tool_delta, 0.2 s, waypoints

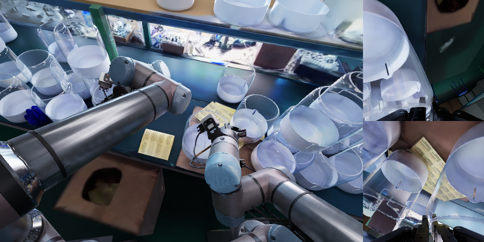R 202 526 333, 31 56 77, -92 39 9, 8. L -299 531 422, -83 56 -2, -24 -39 -89, 10. Camera 757, 4 83 56, 100 -5 0

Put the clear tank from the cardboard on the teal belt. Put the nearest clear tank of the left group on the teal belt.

R456485565503501503492 L483449484537480528490
